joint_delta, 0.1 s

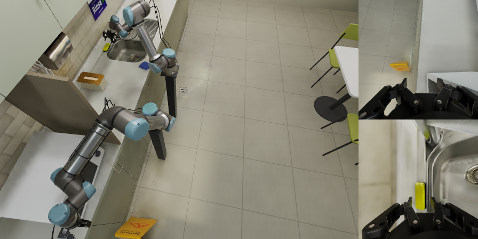R joints 59 -59 103 -162 -73 -118, 714 -497 82, 53 1 -85, -85 -1 -53, 58. L joints 159 -54 69 -118 -94 153, 180 1079 177, 15 19 -97, 98 8 16, 88. Camera -353 928 1293, 10 -47 -87, -98 -21 0

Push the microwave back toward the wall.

R500500500500500500499 L499502497502500500501
